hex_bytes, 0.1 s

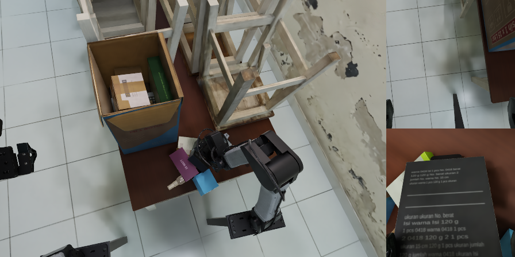R 165 978 280, -20 93 32, 72 36 -59, 98. L -375 578 143, -10 89 45, 98 0 20, 98. Camera 1082, 10 92 38, 99 -11 0

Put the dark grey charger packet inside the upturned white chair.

800800800800800800000800800800800800800000
